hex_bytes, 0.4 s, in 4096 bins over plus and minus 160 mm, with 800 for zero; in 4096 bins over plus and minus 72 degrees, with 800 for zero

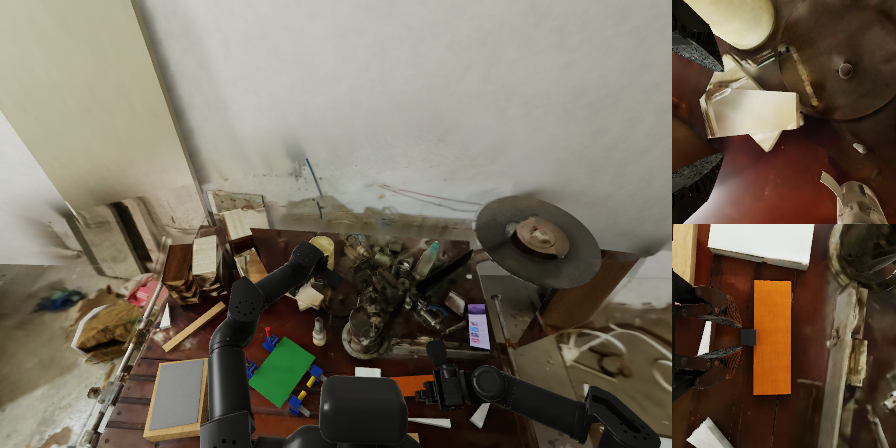R 294 1157 334, -2 98 20, 100 0 7, 25. L -122 1149 728, -21 97 14, -53 1 -85, 94. Camera 1226, 1 74 68, 100 -1 0

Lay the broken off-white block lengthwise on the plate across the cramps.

800800800800800800BB37F77DA8368018027DF000
